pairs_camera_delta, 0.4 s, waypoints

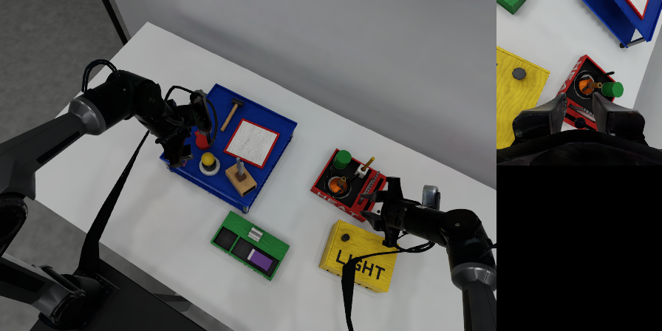R 271 90 723, -36 -10 93, 1 -100 -10, 34. L -137 -45 706, 19 31 93, -17 -92 34, 47. Camera 835, 0 -39 -92

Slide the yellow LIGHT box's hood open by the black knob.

R: position x=-10 y=+26 z=-4 rotation rx=-2.1 ry=+7.7 rz=-19.4 grip=+1 | L: position x=+35 y=+13 z=+29 rotation rx=-3.1 ry=+4.1 rz=+12.9 grip=+1
